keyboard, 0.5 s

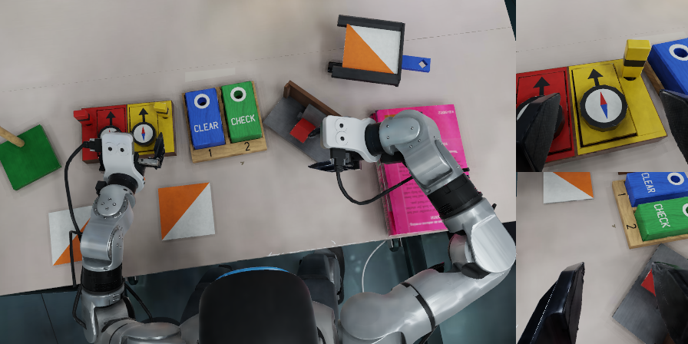R 93 779 215, -76 65 3, 2 -3 100, 47. L -214 842 264, 9 44 89, 100 -3 -9, 73. Camera 921, 0 97 23, 100 0 0

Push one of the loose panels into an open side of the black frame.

L> a55 f12 s46 k19 q6
